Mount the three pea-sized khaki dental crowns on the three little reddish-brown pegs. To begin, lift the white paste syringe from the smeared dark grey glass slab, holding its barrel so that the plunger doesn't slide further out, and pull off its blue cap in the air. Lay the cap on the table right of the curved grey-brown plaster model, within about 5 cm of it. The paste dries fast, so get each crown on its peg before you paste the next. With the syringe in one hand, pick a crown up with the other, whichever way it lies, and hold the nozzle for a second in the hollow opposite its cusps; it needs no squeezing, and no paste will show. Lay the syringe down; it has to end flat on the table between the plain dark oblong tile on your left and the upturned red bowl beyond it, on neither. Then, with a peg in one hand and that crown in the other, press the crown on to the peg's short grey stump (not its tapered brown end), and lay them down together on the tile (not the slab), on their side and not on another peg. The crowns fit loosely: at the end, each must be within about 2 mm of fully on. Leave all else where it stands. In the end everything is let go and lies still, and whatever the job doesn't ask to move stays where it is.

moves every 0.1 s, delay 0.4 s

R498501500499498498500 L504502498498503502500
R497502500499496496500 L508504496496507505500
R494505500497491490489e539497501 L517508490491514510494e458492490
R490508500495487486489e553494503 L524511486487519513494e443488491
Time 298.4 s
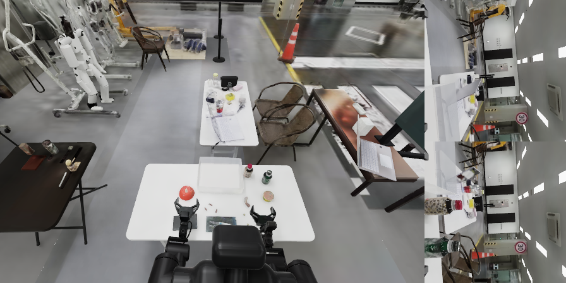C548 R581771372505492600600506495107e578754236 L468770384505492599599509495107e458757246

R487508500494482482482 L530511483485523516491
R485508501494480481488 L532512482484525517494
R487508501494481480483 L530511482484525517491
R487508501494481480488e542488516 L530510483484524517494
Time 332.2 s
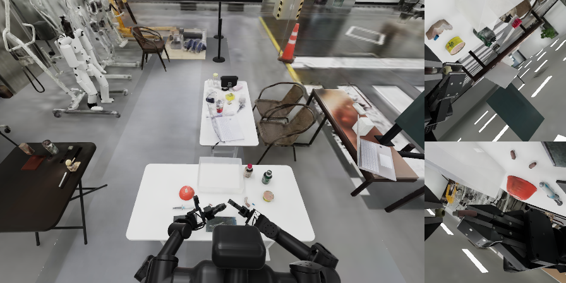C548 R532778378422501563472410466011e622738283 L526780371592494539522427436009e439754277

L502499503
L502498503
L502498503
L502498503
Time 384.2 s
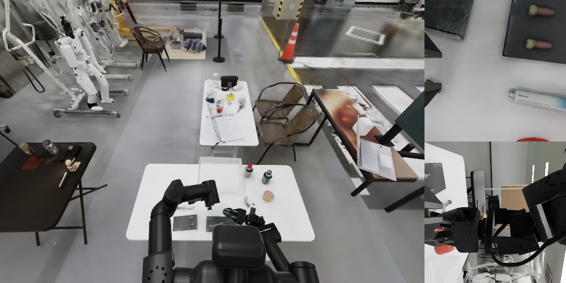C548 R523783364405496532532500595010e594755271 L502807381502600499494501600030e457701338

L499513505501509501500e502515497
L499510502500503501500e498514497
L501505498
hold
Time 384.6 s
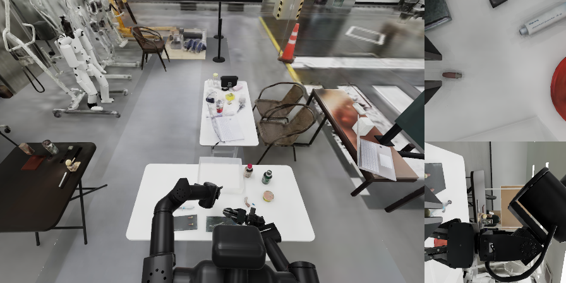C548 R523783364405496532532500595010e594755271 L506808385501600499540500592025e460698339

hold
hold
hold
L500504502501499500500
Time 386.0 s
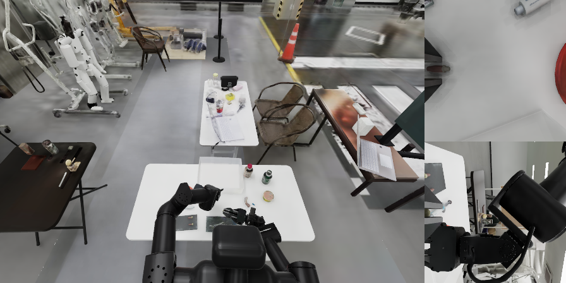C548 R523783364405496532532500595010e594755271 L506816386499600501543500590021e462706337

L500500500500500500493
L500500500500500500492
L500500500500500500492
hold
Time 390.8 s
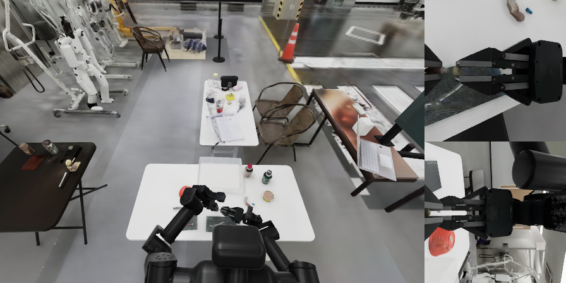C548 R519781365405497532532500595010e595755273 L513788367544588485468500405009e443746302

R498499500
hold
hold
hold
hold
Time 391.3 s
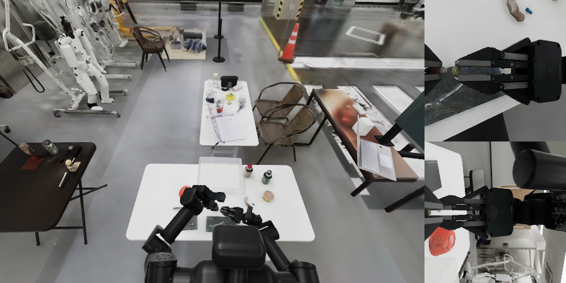C548 R518781365405497532532500595010e595755273 L513788367544588485468500405009e443746302

R499500500
R498501500
R497502501
R496502501
R496501501
R496502501e504497506
R497502502e505497507
R498502501
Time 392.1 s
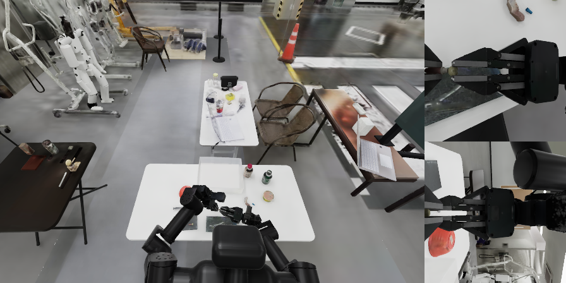C548 R517782366405497531531500595010e594755274 L513788367544588485468500405009e443746302

hold
hold
hold
hold
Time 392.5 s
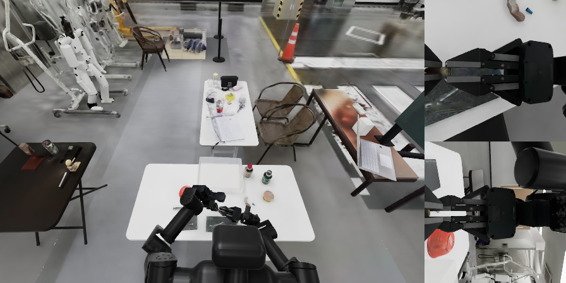C548 R516782366405496531531500595010e595754276 L512788367544589486468500405009e443746302

R501501500500501500514
R501501500500500500514
R501501500500500500511
Le490493506
R508495498 Le488491507
R515491495e520495495 L497499502
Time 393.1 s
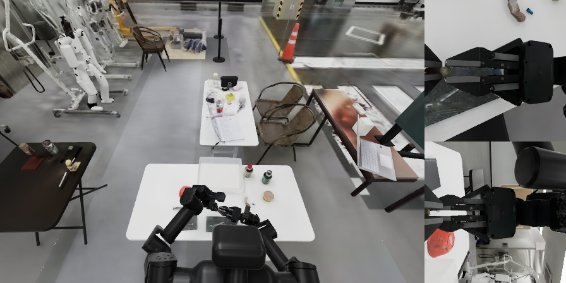C548 R516783366405496532532500595020e595754276 L512788367544588485468500405009e442746303

R532496489e530493488
R544501482
R556503477 L492503498499498500492
R562503475 L484506496500497501492e479493496
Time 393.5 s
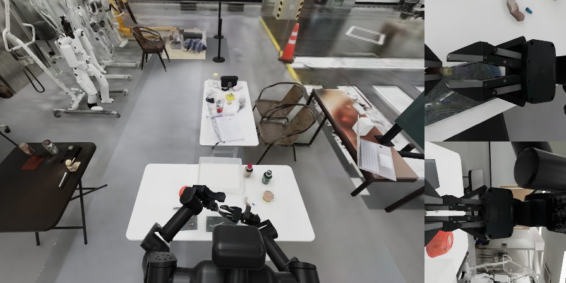C548 R518780366406495532533500595023e599753274 L513788367544589485468500405009e440744304

R548505480 L466513491500493502492e468494484
R531505487 L450517487500490503492
R514501493 L441521484499487503492
R505501497 L438523483499486504492
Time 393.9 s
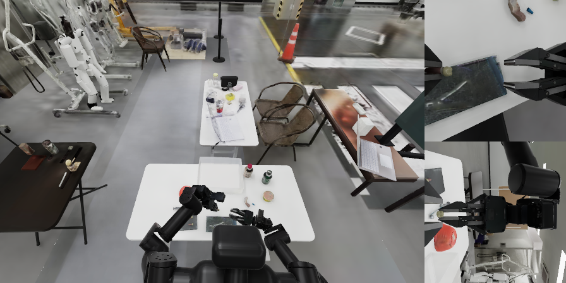C548 R538779357405495531532500595023e609750268 L510789366545588486470500405009e436744302

L437523482499486504492
L437523481499486504492
L436524482499487505492
L436524483499488507492
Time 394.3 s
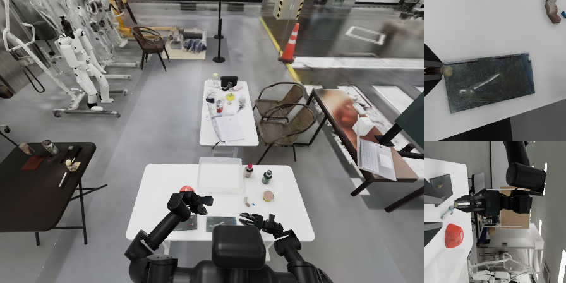C548 R546780353405496532532500595023e615747263 L488796363542591495487500401009e423741291

L445525487499493514492
L455526490497497519492
L481519494497500519492
L498512499497500519492
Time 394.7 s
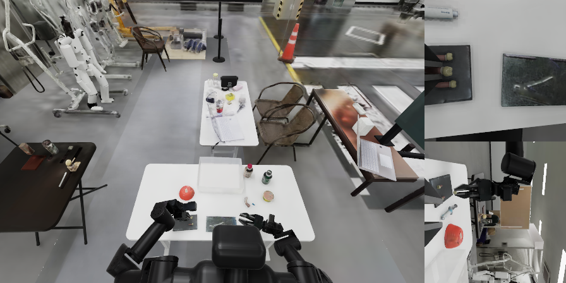C548 R546780353405496532532500595023e615747263 L462805358536593502505501400009e413738280

L510507501498501512492
L510504501499501505492
L505502501500500503492
L506502501500500503492
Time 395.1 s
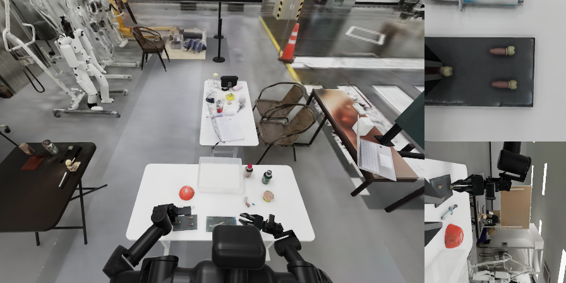C548 R546780353405496532532500595023e615747263 L449813356510599501508500400009e411737280

L505503500
L503503500
L500502500
hold
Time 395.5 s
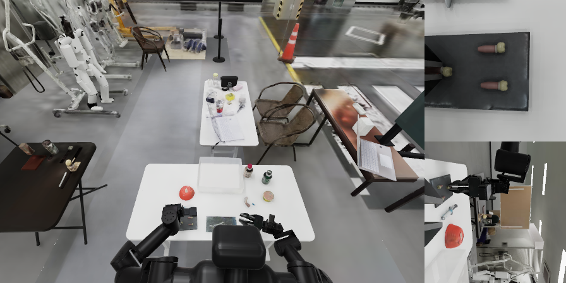C548 R546780353405496532532500595023e615747263 L452814356501600501507501400009e415739284

hold
hold
hold
hold
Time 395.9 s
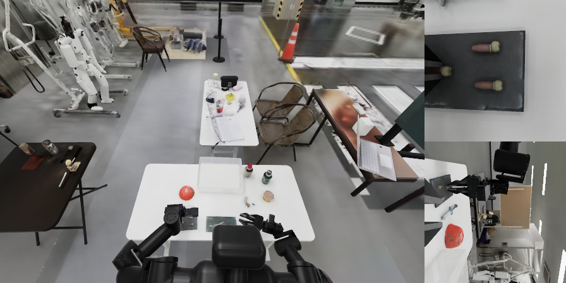C548 R546780353405496532532500595023e615747263 L454815356500600501507501400009e416740284

hold
hold
L499500499
L499499499
L499499499499500500514
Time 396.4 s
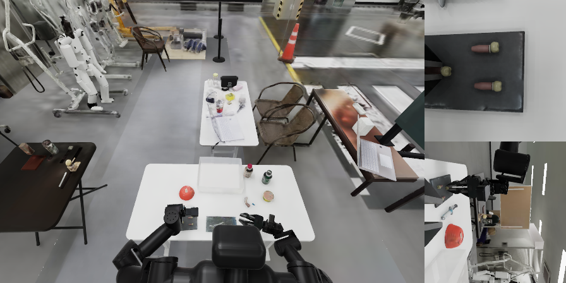C548 R546780353405496532532500595023e615747263 L454815356500600501507501400009e416739285

L501499499499500500514
L501499500500500500512
L501499502
L501499502
L501499501
hold
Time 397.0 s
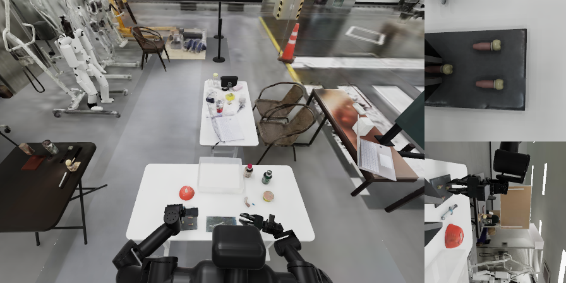C548 R546780353405496532532500595023e615747263 L453815356500600499507499400020e416739285

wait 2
L499492500
L497485500
L498472501500500500513
L501461501500500500513
L503466503501500500520
L504476503501500500514
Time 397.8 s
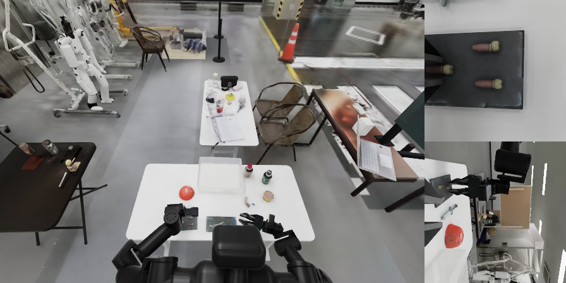C548 R546780353405496532532500595023e615747263 L453813356500600500507500400022e415739285

L503489501500500500509
L501497500e497495504
Le497496502
hold
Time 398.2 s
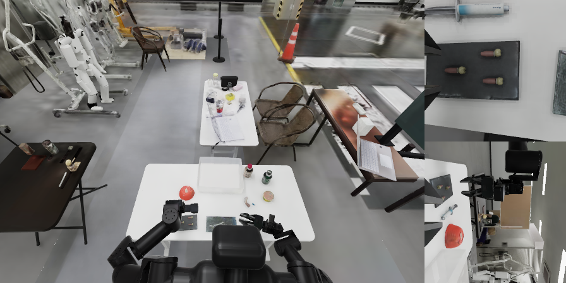C548 R546780353405496532532500595023e615747263 L454799356500600500507500400044e412735286

hold
hold
L497509499500499500485
L495518499500498500485
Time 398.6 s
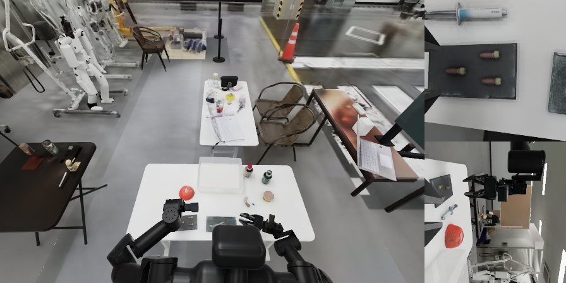C548 R546780353405496532532500595023e615747263 L455798356500600500507500400046e412734287

L496532497499498500481
L497539498499499500488
L498530497499499500491
L500518496
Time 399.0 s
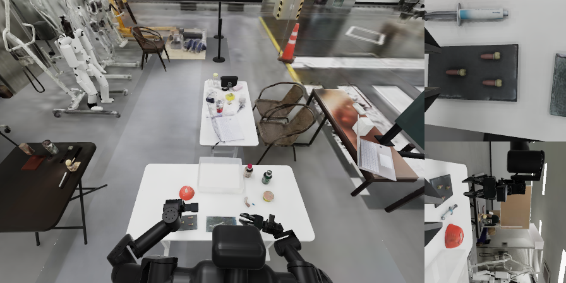C548 R546780353405496532532500595023e615747263 L454801357500600501508501400034e412735287

L501510498
L501508498
L500505498
L501504498
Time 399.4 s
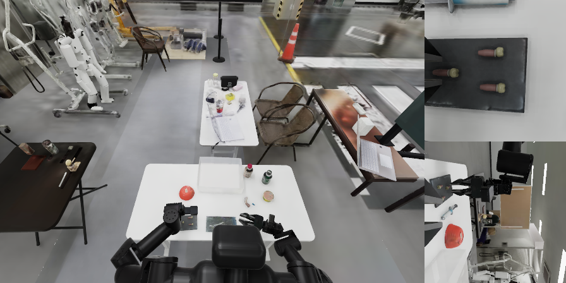C548 R546780353405496532532500595023e615747263 L453812357500600501510501400021e415738286

L501503499499500500479
L501502499499500500479
L501500500500501500490
L500500499500501500492
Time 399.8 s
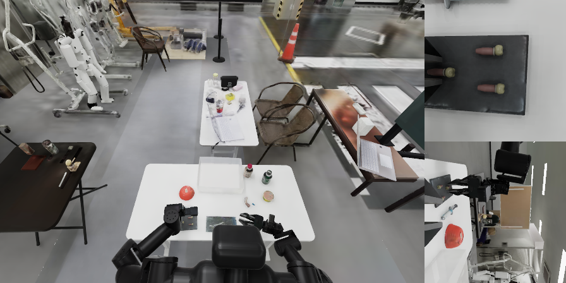C548 R546780353405496532532500595023e615747263 L453814356500600501510501400021e416739285

L500500499500500500492
L500501499500500500493
hold
hold
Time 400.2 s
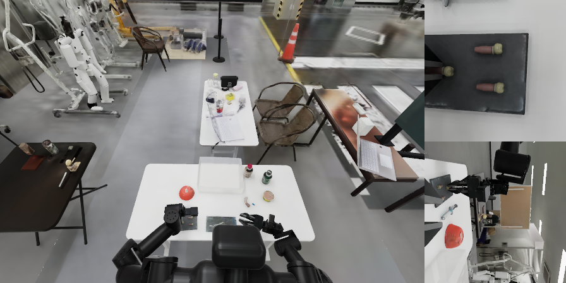C548 R546780353405496532532500595023e615747263 L453815356500600500509500400009e416739285

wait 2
L500499500
L500497500
L500498500
L501499501
L502499501
L503499501
L502499502
L502500502
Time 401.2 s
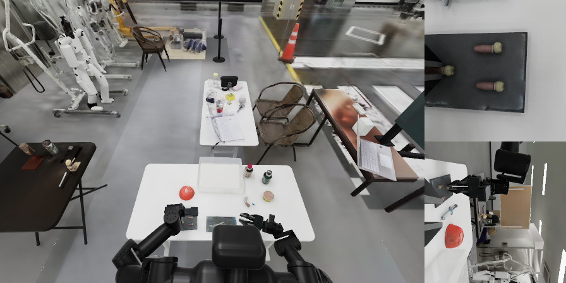C548 R546780353405496532532500595023e615747263 L453814356500600500509500400009e416739285

L501500502
hold
hold
hold
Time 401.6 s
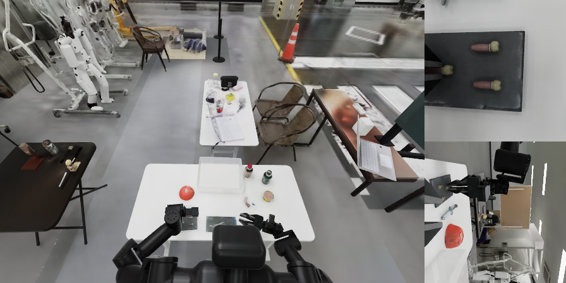C548 R546780353405496532532500595023e615747263 L454815356500600500509500400009e416739286

hold
hold
hold
L500500500500500500514
L500500500500500500514
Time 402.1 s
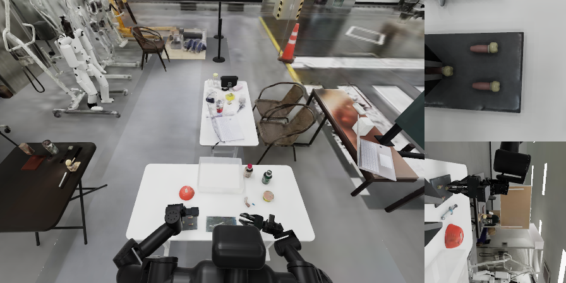C548 R546780353405496532532500595023e615747263 L454814356500600500509500400009e416739286

L500500500500500500512
hold
hold
hold
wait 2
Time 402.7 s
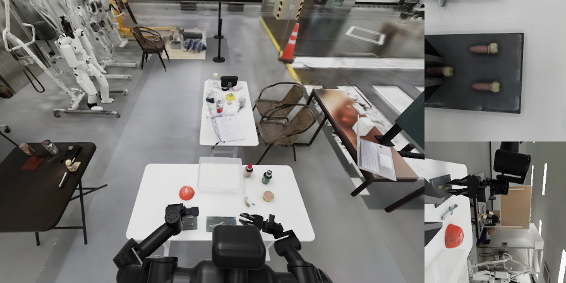C548 R546780353405496532532500595023e615747263 L454814356500600500509500400022e416739286

hold
L499492500
L497484499
L496479501
L496477502
L498485502
L499494502
hold
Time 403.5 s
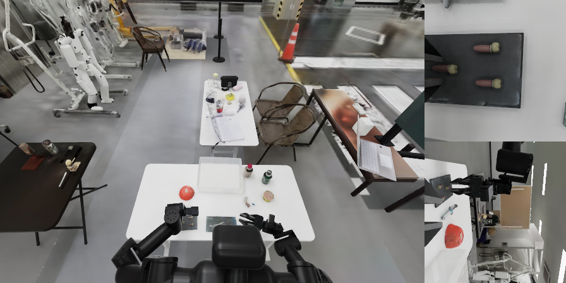C548 R546780353405496532532500595023e615747263 L454810355500600499509499400022e415738286

hold
hold
hold
hold
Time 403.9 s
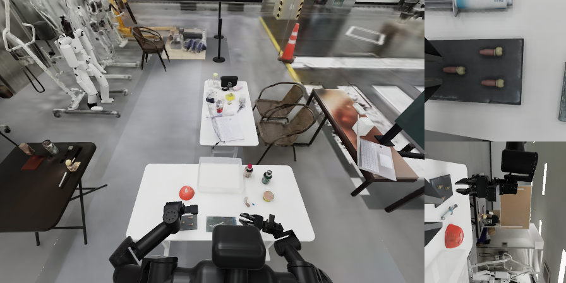C548 R546780353405496532532500595023e615747263 L453806356500600500509500400022e413736286

hold
hold
hold
hold
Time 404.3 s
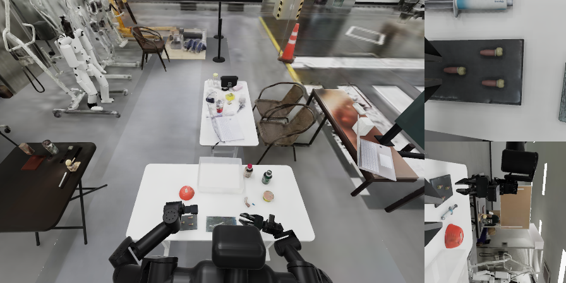C548 R546780353405496532532500595023e615747263 L453806356500600500509500400022e413736286

hold
hold
hold
hold
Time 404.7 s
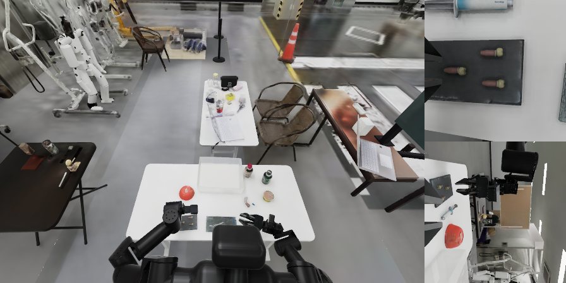C548 R546780353405496532532500595023e615747263 L453806356500600500509500400022e413736286

done
